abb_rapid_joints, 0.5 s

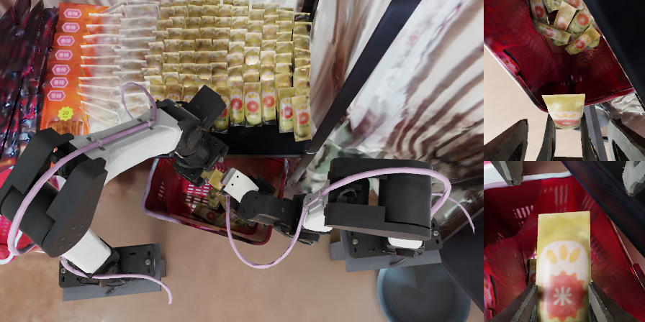R joints 75 114 26 43 20 13, 150 27 -24, 51 56 -66, 78 -62 7, 34. L joints -42 103 57 -42 16 -90, 192 76 26, -16 -22 -96, 75 -67 3, 57. Camera -25 25 840, 27 -3 -96, -10 -100 0
T_ROB_R: MoveAbsJ [74.8,113.7,26.5,43.1,20.2,13.1], vmax, fine, tool0;
T_ROB_R: g_MoveTo 33.9;
T_ROB_L: MoveAbsJ [-42.3,102.8,57.0,-42.4,15.6,-90.4], vmax, fine, tool0;
T_ROB_L: g_MoveTo 56.9;

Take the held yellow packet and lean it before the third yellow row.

T_ROB_R: MoveAbsJ [74.8,110.8,25.7,42.7,22.4,13.5], vmax, fine, tool0;
T_ROB_R: g_MoveTo 32.0;
T_ROB_L: MoveAbsJ [-42.9,100.7,56.1,-41.3,17.4,-92.0], vmax, fine, tool0;
T_ROB_L: g_MoveTo 58.0;
